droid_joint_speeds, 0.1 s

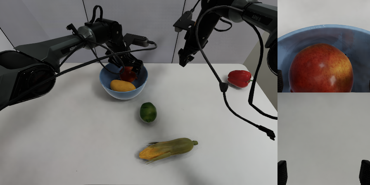R joints 10 124 -113 -2 68 -38, 493 -210 169, 23 5 -97, 76 -64 15, 73. L joints -30 141 -126 -1 56 1, 508 24 97, 32 -20 -93, -50 -86 2, 89. Camera 10 -22 521, 65 0 -76, 1 -100 0

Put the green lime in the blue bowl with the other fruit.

[0.16, -0.20, 0.42, -0.03, -0.21, 0.19, 0.26, 0.01, -0.40, 0.25, 0.00, 0.14, 0.00, 0.12]
